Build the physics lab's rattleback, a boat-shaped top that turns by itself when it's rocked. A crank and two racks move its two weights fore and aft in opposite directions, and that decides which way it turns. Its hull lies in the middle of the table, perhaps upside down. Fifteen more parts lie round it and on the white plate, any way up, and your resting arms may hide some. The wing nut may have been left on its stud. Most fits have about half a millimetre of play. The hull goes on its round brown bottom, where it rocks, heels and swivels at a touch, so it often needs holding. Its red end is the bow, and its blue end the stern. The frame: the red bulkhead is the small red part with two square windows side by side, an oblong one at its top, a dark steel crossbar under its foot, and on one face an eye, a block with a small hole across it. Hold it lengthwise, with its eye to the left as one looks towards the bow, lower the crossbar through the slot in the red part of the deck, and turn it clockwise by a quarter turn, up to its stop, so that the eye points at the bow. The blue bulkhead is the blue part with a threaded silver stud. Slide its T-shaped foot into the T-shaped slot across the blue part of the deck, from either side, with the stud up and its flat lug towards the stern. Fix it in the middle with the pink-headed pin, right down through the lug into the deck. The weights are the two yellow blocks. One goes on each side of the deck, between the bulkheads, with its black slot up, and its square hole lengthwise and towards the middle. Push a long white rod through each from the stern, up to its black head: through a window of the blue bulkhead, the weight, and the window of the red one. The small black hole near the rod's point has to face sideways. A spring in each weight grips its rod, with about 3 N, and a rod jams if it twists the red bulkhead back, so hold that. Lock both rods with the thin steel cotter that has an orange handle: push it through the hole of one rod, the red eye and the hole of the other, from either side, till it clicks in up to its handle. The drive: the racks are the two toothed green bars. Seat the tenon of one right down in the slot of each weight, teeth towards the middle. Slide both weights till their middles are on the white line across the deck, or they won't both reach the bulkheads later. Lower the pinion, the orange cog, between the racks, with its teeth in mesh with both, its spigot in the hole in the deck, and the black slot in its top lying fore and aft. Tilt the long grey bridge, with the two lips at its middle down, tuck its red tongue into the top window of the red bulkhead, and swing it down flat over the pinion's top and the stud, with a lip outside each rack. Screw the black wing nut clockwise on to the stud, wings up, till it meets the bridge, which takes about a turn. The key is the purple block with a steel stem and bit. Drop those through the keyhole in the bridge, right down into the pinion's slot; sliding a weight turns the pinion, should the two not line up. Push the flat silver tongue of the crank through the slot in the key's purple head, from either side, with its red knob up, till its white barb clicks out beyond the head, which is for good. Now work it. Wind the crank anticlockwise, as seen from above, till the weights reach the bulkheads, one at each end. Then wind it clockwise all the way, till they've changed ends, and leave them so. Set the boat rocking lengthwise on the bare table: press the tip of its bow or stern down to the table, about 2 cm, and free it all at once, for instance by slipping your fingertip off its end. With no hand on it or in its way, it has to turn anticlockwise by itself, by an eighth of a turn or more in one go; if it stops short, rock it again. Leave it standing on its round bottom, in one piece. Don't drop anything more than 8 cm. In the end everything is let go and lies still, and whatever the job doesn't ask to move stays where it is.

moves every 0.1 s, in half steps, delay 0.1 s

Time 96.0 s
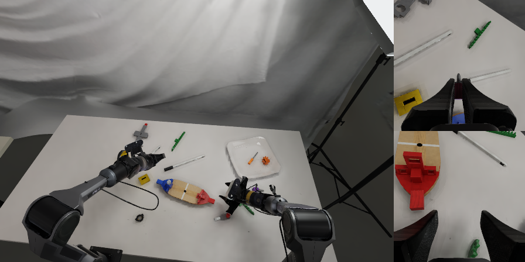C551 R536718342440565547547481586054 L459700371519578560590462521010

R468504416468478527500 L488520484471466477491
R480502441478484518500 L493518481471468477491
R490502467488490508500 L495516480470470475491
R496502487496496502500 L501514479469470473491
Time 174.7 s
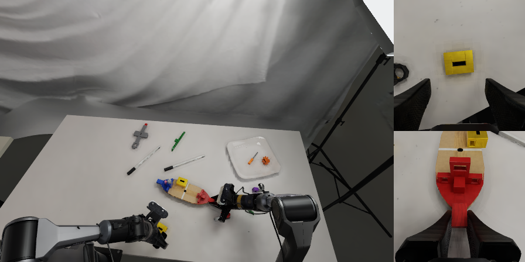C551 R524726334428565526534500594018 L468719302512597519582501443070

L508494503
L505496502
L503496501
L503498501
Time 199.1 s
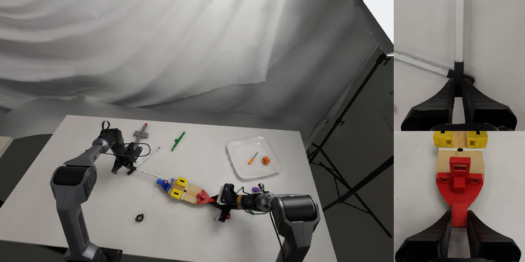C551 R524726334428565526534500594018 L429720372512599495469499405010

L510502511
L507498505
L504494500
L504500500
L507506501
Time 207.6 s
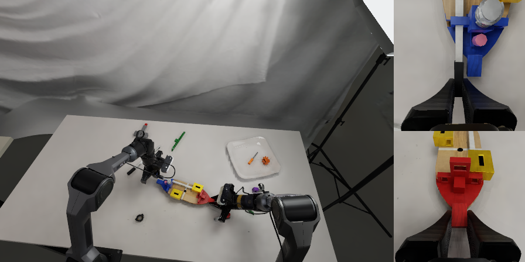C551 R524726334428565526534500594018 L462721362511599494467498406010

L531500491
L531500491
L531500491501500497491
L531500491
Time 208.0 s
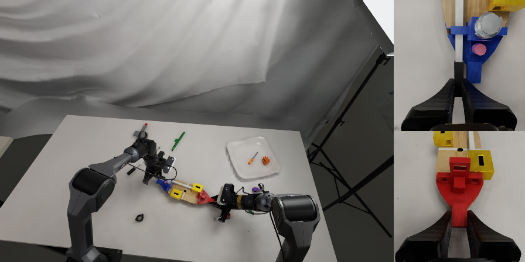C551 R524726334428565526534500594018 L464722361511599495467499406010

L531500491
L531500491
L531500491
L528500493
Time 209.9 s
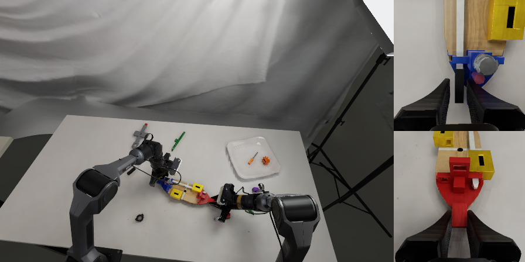C551 R524726334428565526534500594018 L472721359515599494467499405022

L480502505
L482502504
L486502503
L486482503
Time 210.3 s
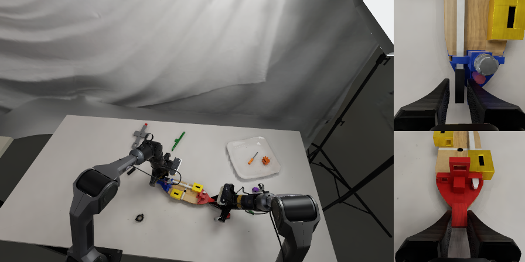C551 R524726334428565526534500594018 L471721359514599495467500406023

L486462503
L480444505499494503500
L476432505499488503500
L463444511499474503533
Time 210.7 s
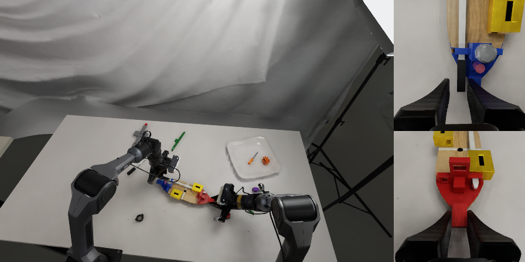C551 R524726334428565526534500594018 L469717360513599495468499405023

L453462514498462505533
L445480516496454506520
L442490517496452506500
L441492516498452505500
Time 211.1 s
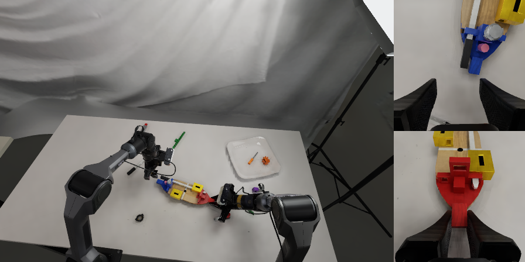C551 R524726334428565526534500594018 L462713364511599496488498401055

L443492515498452505500
L444494512499450507500
L443494510499450507500
L442496509498450505500
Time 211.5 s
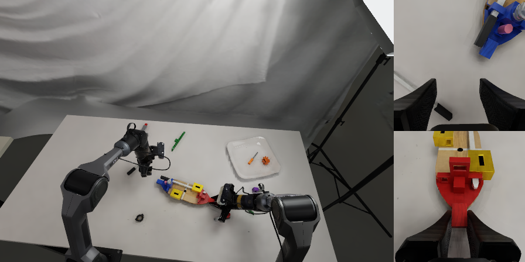C551 R524726334428565526534500594018 L453713367508600498514497401056

L439496508498450505500
L440498505498450505500
L441498502499450507500
L440498500499450507500
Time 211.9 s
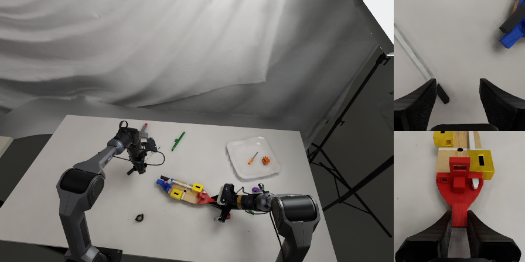C551 R524726334428565526534500594018 L444713369505600499541497409056

L440498500499452507500
L441498498498452505500
L449498496500458504500
L460498495500466504500
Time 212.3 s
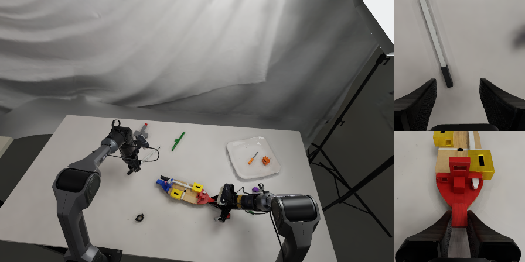C551 R524726334428565526534500594018 L434713370501600499563498423056

L472504494499476503500
L479508494501482502500
L484512495501486502500
L487514495501488502500
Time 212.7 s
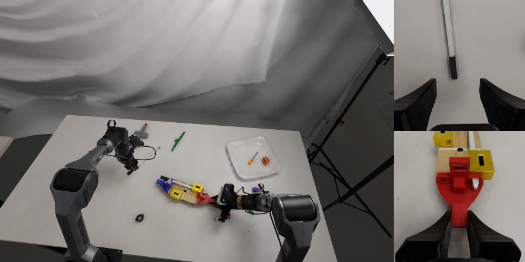C551 R524726334428565526534500594018 L430714370500600498573499432056

L487514497501490502500
L487516497501490502500
L488518495501490502500
L491516495500492500500
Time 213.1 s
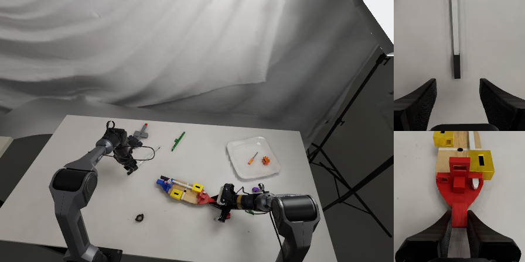C551 R524726334428565526534500594018 L428716370499600499577500436056

L496512495
L497508495
L497506495
L499506494
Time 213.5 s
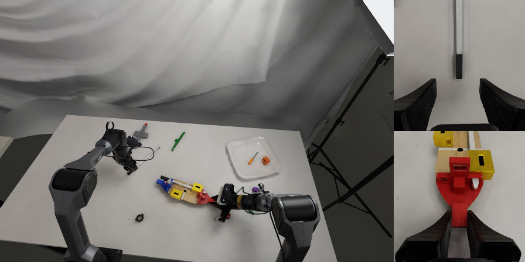C551 R524726334428565526534500594018 L427717370499600500578501437056

L499506494
L500504496
hold
hold
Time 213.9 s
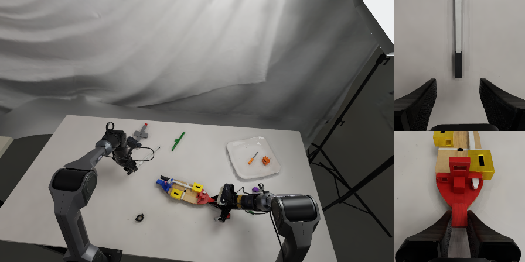C551 R524726334428565526534500594018 L427717370499600499578501438056

hold
L499512498500502500482
L500522496500502500482
L499530494499502498489
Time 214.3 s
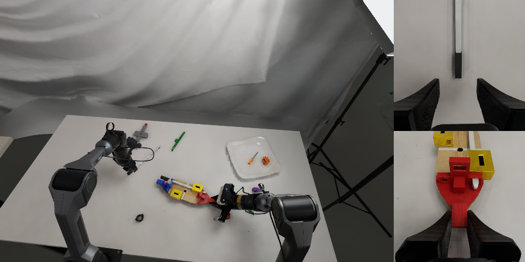C551 R524726334428565526534500594018 L427718369499600499578501438044

L499534494
L499534498
L500532500
L503526501
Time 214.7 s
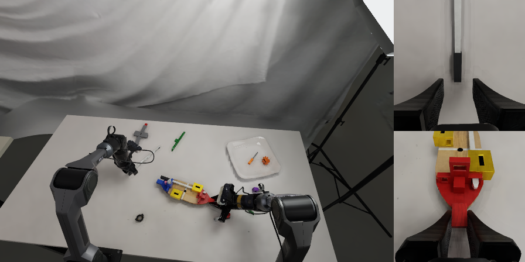C551 R524726334428565526534500594018 L427723368499600499579500438037

L503518501
L503514501
L503516501
L502518499
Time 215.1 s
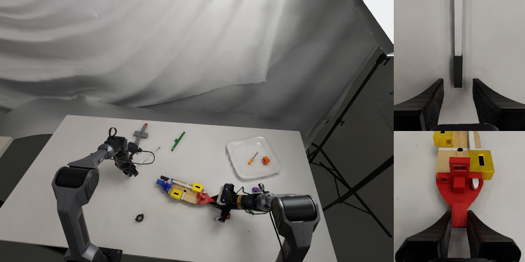C551 R524726334428565526534500594018 L427726369499600499579500438037

L502520499
L502516499
L503510501
L503506501
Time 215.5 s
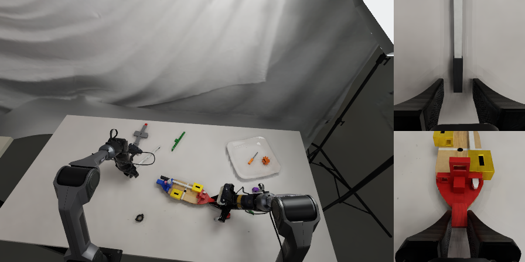C551 R524726334428565526534500594018 L426729368499600499579500438037

hold
hold
hold
L502500499500500500463
L502500499500500500463
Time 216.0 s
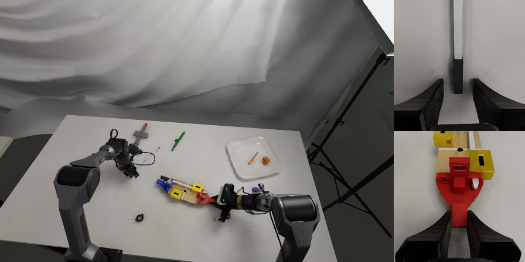C551 R524726334428565526534500594018 L427729369499600499578500438030

L502500499500500500478
L502500499500500500491
L502500499500500500491
L502500499500500500491
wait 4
L499478498
L499456498
L491430495500512500491
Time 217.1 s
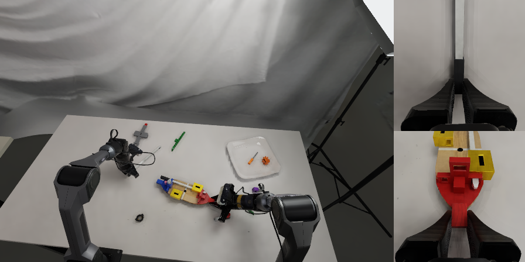C551 R524726334428565526534500594018 L426729368499600499578500438010

L484410495503522501491
L481412498505536502491
L480422496507542501491
L484444499505548502491
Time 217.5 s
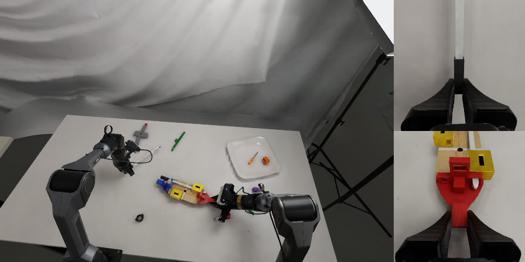C551 R524726334428565526534500594018 L425719367499600499570500429010

L487458500505548502491
L489470501504548503491
L490474503504548503491
L490476503502548504491
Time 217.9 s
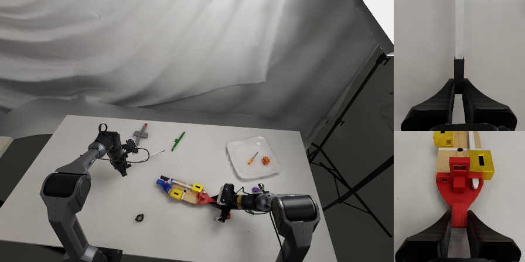C551 R524726334428565526534500594018 L423714367499600502549502413010

L489478501502548504491
L489478501502548504491
L488476503504550505491
L489476501504550505491
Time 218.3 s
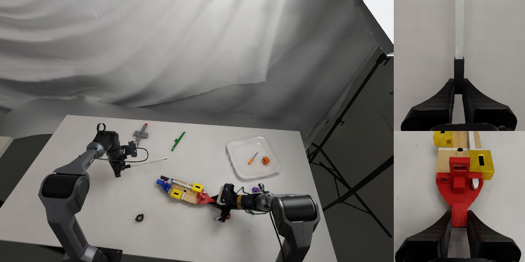C551 R524726334428565526534500594018 L423713367499600502525502403010

L489476501503550505491
L488480499503548505491
L488484499503548505491
L489492496500548504491
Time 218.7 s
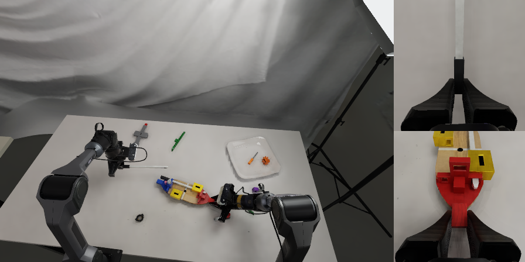C551 R524726334428565526534500594018 L422711367500600504498504400010

L491502495497548504491
L503510492497538504491
L509514491496526502491
L513516491496516502491
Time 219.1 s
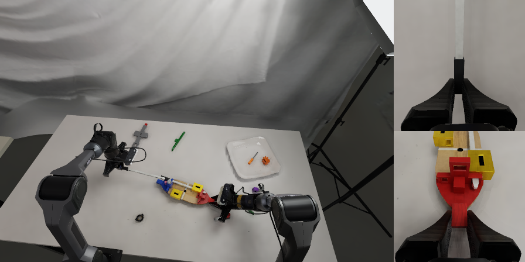C551 R524726334428565526534500594018 L421712366500600503475503403010

L513514496498510501491
L516514497498510501491
L513514496498508501491
L513514496498508501491
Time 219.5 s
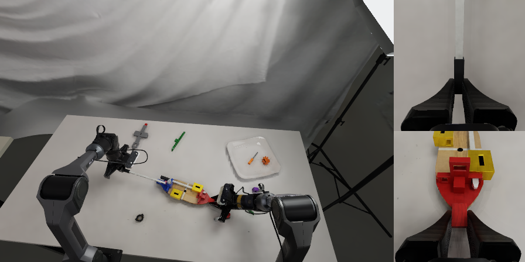C551 R524726334428565526534500594018 L423714365500600502471501404010

L513514496498508501491
L512510497498508501491
L508506498
L504502500
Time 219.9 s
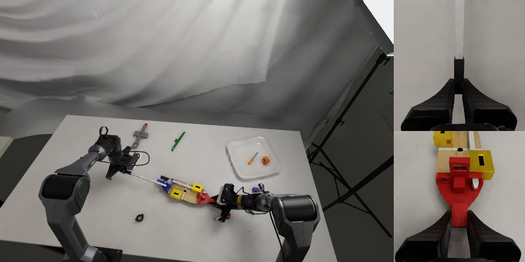C551 R524726334428565526534500594018 L425716364500600501468501405010

hold
hold
hold
hold
hold
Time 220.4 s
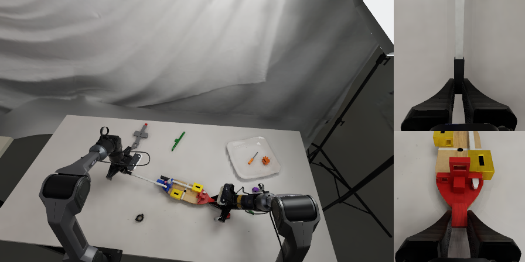C551 R524726334428565526534500594018 L425717364500600500466500406010

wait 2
L496504502
L495510503501498502491
L492514502
L492512502
L491514500
L490516498
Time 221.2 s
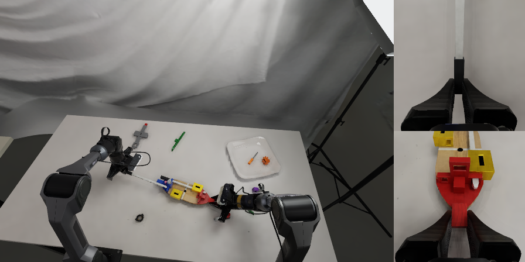C551 R524726334428565526534500594018 L425718365499600501466501406010

L492518497
L498516496
L504510494
L505508493
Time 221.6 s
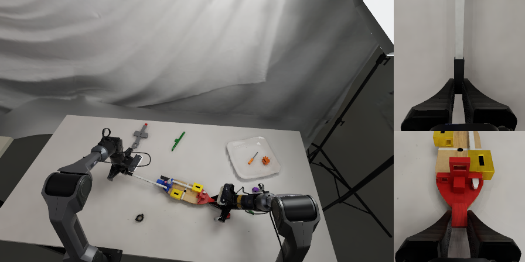C551 R524726334428565526534500594018 L425720365499600501466501406010

L510504493
L513504491
L512502492
L513502491
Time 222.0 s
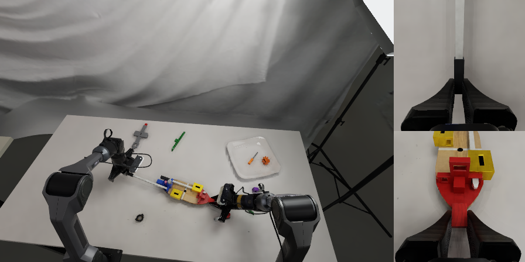C551 R524726334428565526534500594018 L426721364499600501466500406010

L515500490
L515500490
L515498490
L515498490
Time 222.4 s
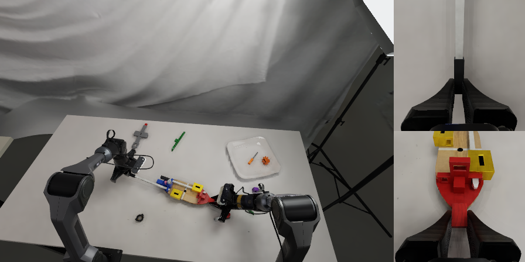C551 R524726334428565526534500594018 L429721363498600500466500406010

L513498491
L507498492
L504496494
L502496495
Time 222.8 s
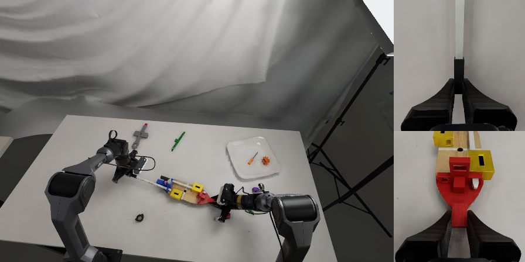C551 R524726334428565526534500594018 L430721363498600500466499406010

L500496496
L500496496
L501498497
hold
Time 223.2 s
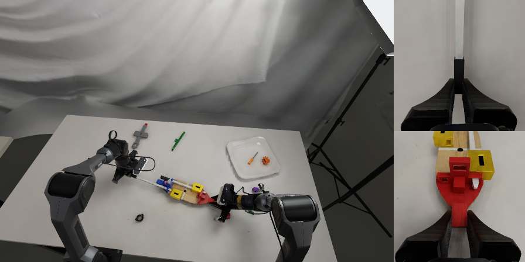C551 R524726334428565526534500594018 L430721362498600500466500406010

L519498493
L536498487
L548498483
L551498482
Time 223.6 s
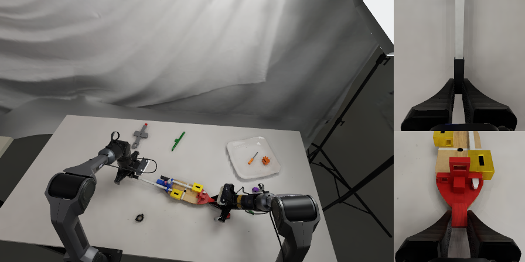C551 R524726334428565526534500594018 L434721361498600500467500406010

L551498482
L551498482
L556498482499500498491
L559498480
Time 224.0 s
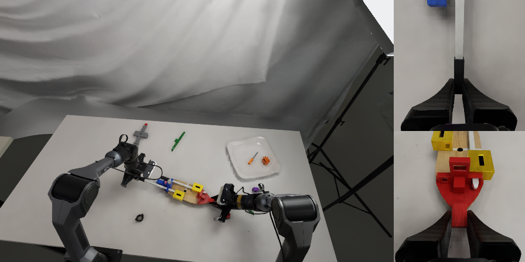C551 R524726334428565526534500594018 L441721358498600501467500406011

L545498487
L543496488
L540496487
L542496486
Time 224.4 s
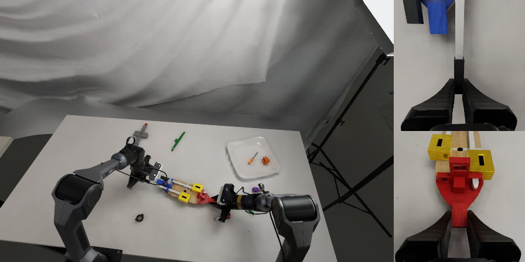C551 R524726334429565526534500594018 L447721356497600501466500406010

L533496490
L529496490
L525496492
L528496493
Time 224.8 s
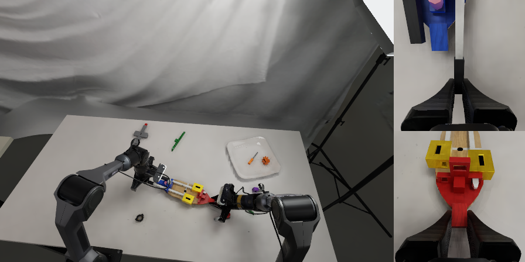C551 R524726334429565526534500594018 L451721355497600501466500406010

L530496492
L530496492
L530496492
L524496495
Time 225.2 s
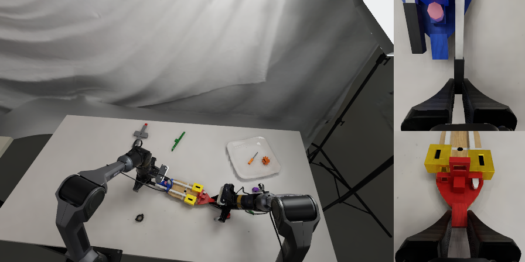C551 R524726334429565526534500594018 L453721354497600501467500406010

L520496495
L516496497
L514496497
L513496498
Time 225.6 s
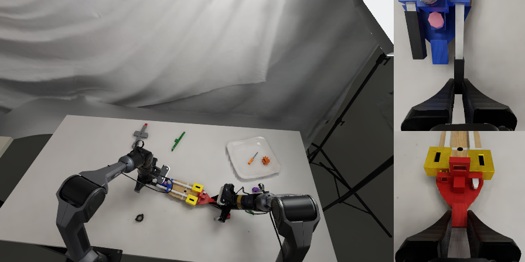C551 R524726334429565526534500594018 L454721353497600501467500406010

L513496498
L511496499
L509496500
L507496501
L504498503
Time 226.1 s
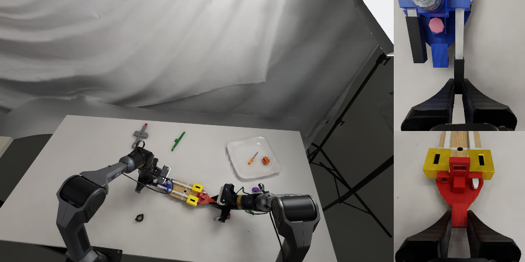C551 R524726334429565526534500594018 L455721353498600501467500406010

L504498503
L504498503
L507498501499500498491
L513498498
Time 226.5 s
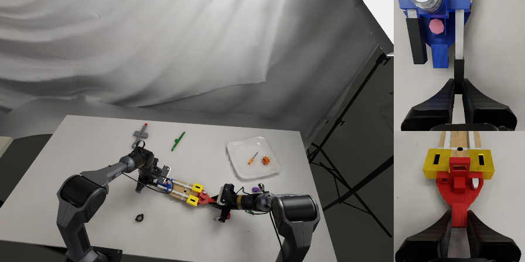C551 R524726334429565526534500594018 L455721353498600500467499406010

L516498497
L521498497
L522500496
L524500495
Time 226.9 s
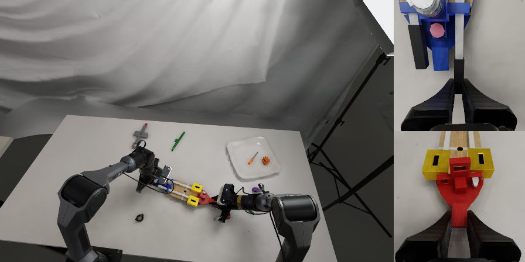C551 R524726334429565526534500594018 L457721352498600500466499406010

L523500493
L523500493
L522500494
L522500494501498497491
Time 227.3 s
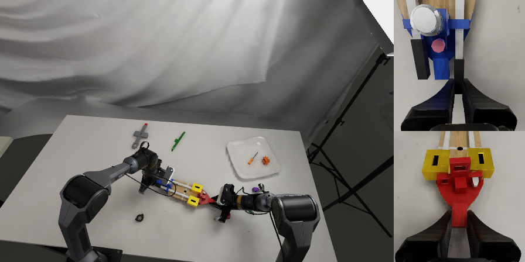C551 R524726334429565525534500594018 L460721351498600500466499406011

L522500496
L521500497
L522502496
L526502494
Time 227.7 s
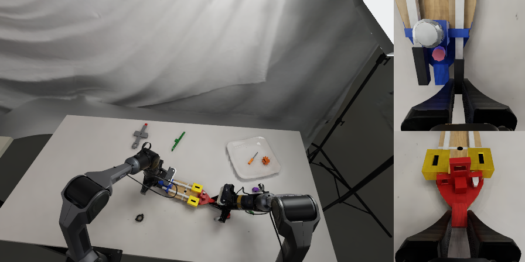C551 R524726334429565525534500594018 L461721351498600499466499406011

L529502495
L527502496
L519502497
L511502499
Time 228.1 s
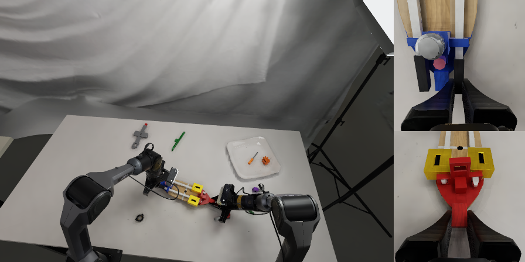C551 R524726334429566525534501594018 L464721350498600500467499405010

L507502501
L507502501
L506502499
L504502500
L504502500
L504502500501500497514
L504502500501500497514
L504502500501500497511
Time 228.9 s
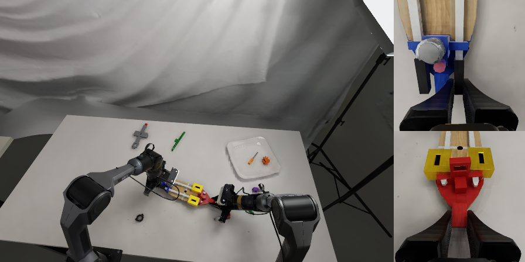C551 R524726334429566525534501594018 L466721349499600499467499406017

L487502506
L480502510
L482502509
L485502505
